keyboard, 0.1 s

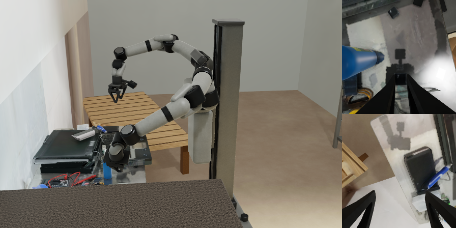R -294 678 2098, 0 100 0, -27 0 -96, 67. L -217 794 1494, 5 90 44, 99 1 -13, 16. Base. Camera 855, 0 34 94, 100 0 0

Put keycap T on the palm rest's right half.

L> d6 f1 w3 x4
